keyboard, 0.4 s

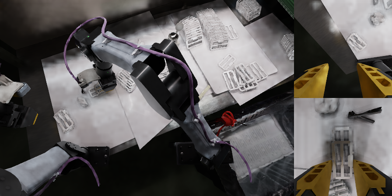R -182 546 231, -25 96 -16, -50 1 87, 43. L -404 440 70, 0 100 -1, 99 0 -15, 60. Camera 573, 0 96 29, 100 0 0

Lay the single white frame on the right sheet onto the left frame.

R> f1 x5
